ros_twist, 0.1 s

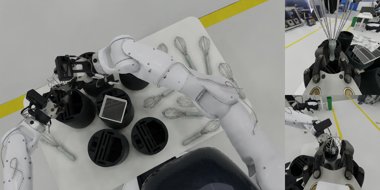R 541 187 423, 16 93 -34, 98 -18 0, 46. L 541 199 316, 49 -87 -9, -87 -50 0, 22. Camera 225 34 1227, 19 -9 -98, -42 -91 0

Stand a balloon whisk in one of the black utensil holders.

right_twist: {linear: {x: -0.008, y: 0.003, z: 0.006}, angular: {x: 0.01, y: 0.00, z: 0.03}}
right_gripper: {position: 0.000}
left_twist: {linear: {x: -0.015, y: -0.016, z: 0.005}, angular: {x: -0.01, y: -0.02, z: -0.07}}
left_gripper: {position: 0.028}
